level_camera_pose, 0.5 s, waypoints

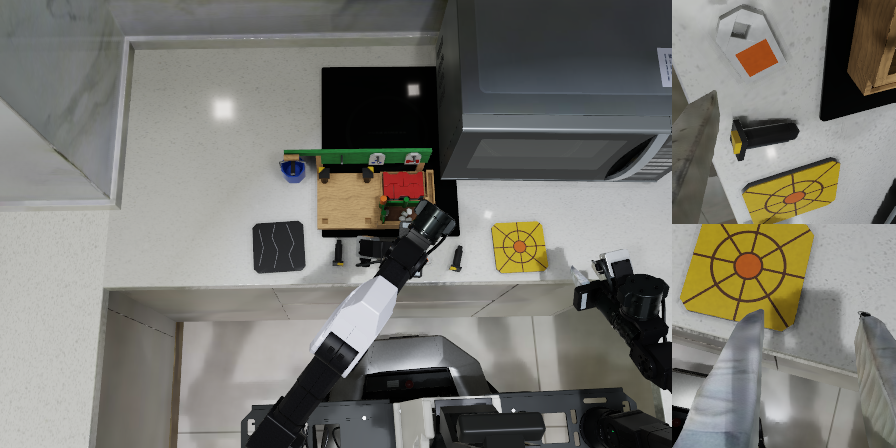R 478 1170 257, -18 63 76, 97 0 23, 40. L 155 1245 322, 16 93 32, 4 -34 94, 76. Camera 1336, 0 96 28, 100 0 0
R620793314482563576597500523040 L539811331516593532504466594076

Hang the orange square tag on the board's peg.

R620793314482563576597500523041 L545821329513599505466500594077
